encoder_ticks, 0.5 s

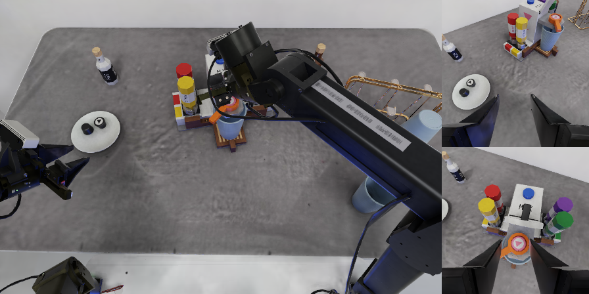R joints 42 104 103 -46 14 13, 398 -9 242, 62 26 -74, 39 -92 0, 35. L joints 32 52 54 -62 48 53, 234 293 225, 65 -44 -61, -56 -83 0, 43. Camera -1 -3 726, 46 2 -89, 2 -100 -1
2522,3228,3216,1526,2203,2194,35,2412,2634,2659,1341,2591,2652,43

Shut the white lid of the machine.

2527,3355,3471,1385,2296,2298,34,2412,2634,2659,1341,2591,2652,43
